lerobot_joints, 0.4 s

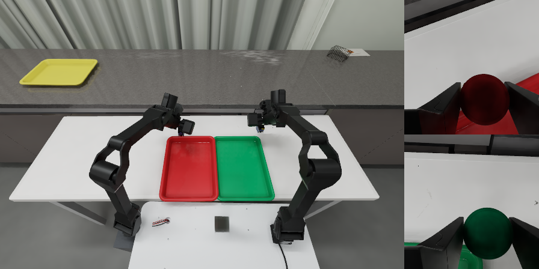R joints 2 106 81 -29 -2 -3, 481 -268 126, 59 5 -80, 9 -100 0, 34. L joints -18 102 82 -33 2 2, 443 142 123, 57 -22 -80, -36 -93 0, 33. Camera -128 2 775, 62 3 -79, 5 -100 0
{"right_j1.pos": 2.0, "right_j2.pos": 105.6, "right_j3.pos": 81.2, "right_j4.pos": -29.1, "right_j5.pos": -1.9, "right_j6.pos": -2.6, "right_grip.pos": 39, "left_j1.pos": -17.9, "left_j2.pos": 101.5, "left_j3.pos": 81.8, "left_j4.pos": -33.1, "left_j5.pos": 1.8, "left_j6.pos": 2.3, "left_grip.pos": 39}

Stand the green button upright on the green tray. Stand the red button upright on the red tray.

{"right_j1.pos": 3.2, "right_j2.pos": 101.3, "right_j3.pos": 75.7, "right_j4.pos": -27.7, "right_j5.pos": -2.7, "right_j6.pos": -3.6, "right_grip.pos": 0, "left_j1.pos": -18.5, "left_j2.pos": 98.7, "left_j3.pos": 78.5, "left_j4.pos": -32.7, "left_j5.pos": 2.4, "left_j6.pos": 3.0, "left_grip.pos": 0}
